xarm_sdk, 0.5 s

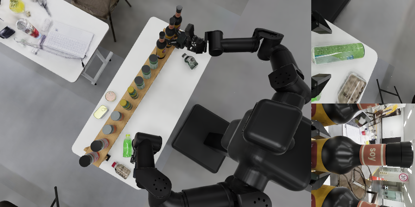R 610 -346 238, 96 -1 -26, -1 -100 -1, 63. L 358 419 108, -24 46 -86, 88 48 2, 81. Camera 397 176 1124, 7 -12 -99, -86 -51 0
right.set_servo_cartesian([609.6, -346.4, 237.8, -178.8, -74.7, -1.6])
right.set_gripper_position(499)
left.set_servo_cartesian([358.5, 419.2, 108.1, 178.9, -30.9, 119.5])
left.set_gripper_position(648)

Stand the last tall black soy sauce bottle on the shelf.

right.set_servo_cartesian([617.2, -348.8, 224.3, -180.4, -74.8, -0.1])
right.set_gripper_position(297)
left.set_servo_cartesian([355.2, 427.4, 98.4, 179.7, -30.4, 124.6])
left.set_gripper_position(649)
